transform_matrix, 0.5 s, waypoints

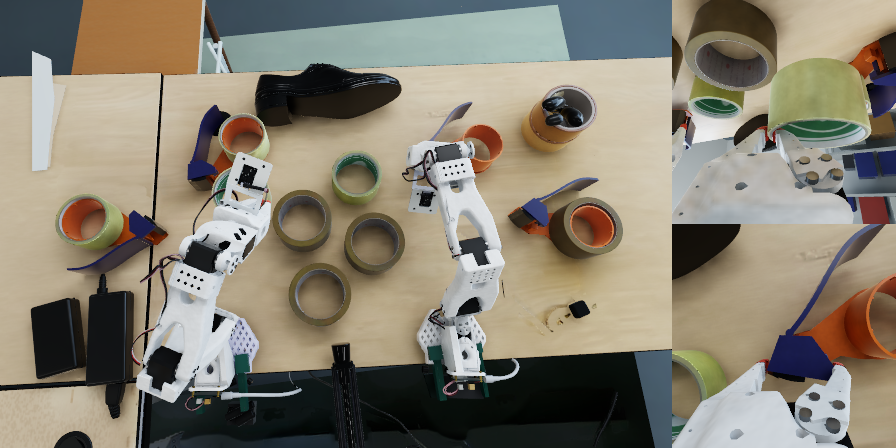R 290 -168 61, 38 -2 -92, -14 -99 -3, 53. L 198 115 141, 63 -27 -73, 41 91 2, 3. Camera 6 14 696, 26 -3 -96, -5 -100 2
right matrix: 0.914 -0.144 0.380 0.290 -0.147 -0.989 -0.023 -0.168 0.379 -0.035 -0.925 0.061; gripper: 0.053
left matrix: -0.658 0.410 0.631 0.198 0.309 0.912 -0.270 0.115 -0.687 0.017 -0.727 0.141; gripper: 0.003

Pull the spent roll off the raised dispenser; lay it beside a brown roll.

right matrix: 0.910 -0.143 0.388 0.291 -0.146 -0.989 -0.021 -0.170 0.387 -0.037 -0.921 0.048; gripper: 0.012
left matrix: -0.678 0.372 0.634 0.200 0.284 0.928 -0.241 0.125 -0.678 0.017 -0.735 0.131; gripper: 0.000
